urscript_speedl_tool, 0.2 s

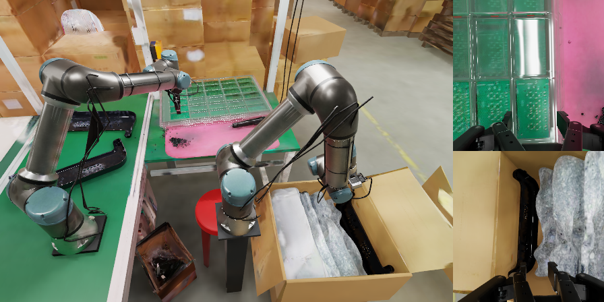R 594 969 723, 37 93 3, -92 37 -12, 34. L -268 797 1149, 1 100 0, 17 -1 -99, 66. Camera 1670, 0 70 71, 100 0 0

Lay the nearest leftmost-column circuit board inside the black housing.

speedl(in_tool([0.035, -0.057, 0.072, 0.08, 0.03, 0.11]), a=5) # right
rq_move(155) # right
speedl(in_tool([-0.001, 0.002, -0.001, 0.00, 0.02, 0.00]), a=5) # left
rq_move(62) # left
